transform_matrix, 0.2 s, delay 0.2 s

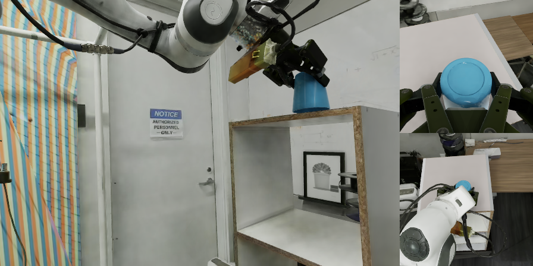R 662 -187 363, 75 -21 -62, -25 -97 2, 64. Camera 169 -452 250, 56 83 3, 83 -56 -4
matrix: 0.606 -0.255 0.753 0.662 -0.146 -0.967 -0.210 -0.187 0.782 0.017 -0.623 0.363; gripper: 0.064

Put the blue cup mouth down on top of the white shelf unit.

matrix: 0.588 -0.239 0.773 0.668 -0.143 -0.971 -0.192 -0.184 0.796 0.002 -0.605 0.355; gripper: 0.024
